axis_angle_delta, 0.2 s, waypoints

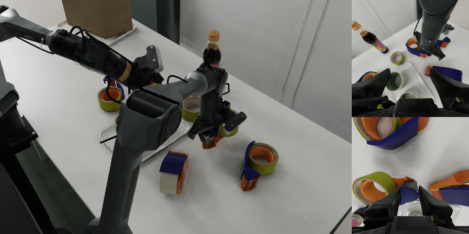R 419 -176 80, 7 1 -100, -99 -7 -8, 40. L 336 -58 212, 66 -23 -71, -51 -83 -21, 99. Camera -74 -582 749, 48 54 -69, 75 -66 0

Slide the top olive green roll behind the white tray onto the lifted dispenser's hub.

right position: -0.1 -0.3 -1.5; rotation: -0.04 1.00 -0.04 1.4; gripper: 0.0
left gripper: 10.0
